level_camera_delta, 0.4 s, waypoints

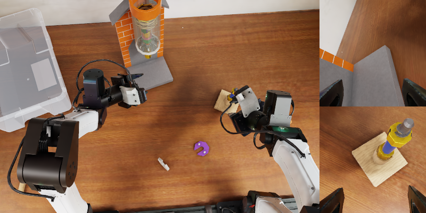R 260 801 302, -22 79 58, 86 -13 50, 65. L -58 801 398, 77 35 53, 21 65 -73, 60. Camera 893, 0 93 37, 100 0 0

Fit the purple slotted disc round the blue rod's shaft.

R475500488491467475501 L493490496503499500501
